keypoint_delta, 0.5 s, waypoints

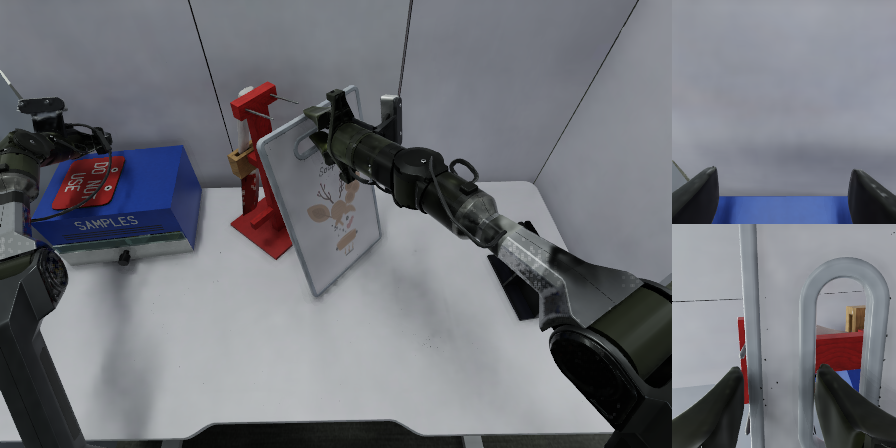R -41 359 498, -63 18 76, 13 98 -13, 36. L -542 499 648, -10 53 84, 99 0 12, 69. Camera 699, -1 78 63, 100 2 0

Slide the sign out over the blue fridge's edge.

R492477491503522496493452507 L500500500505500501496500500
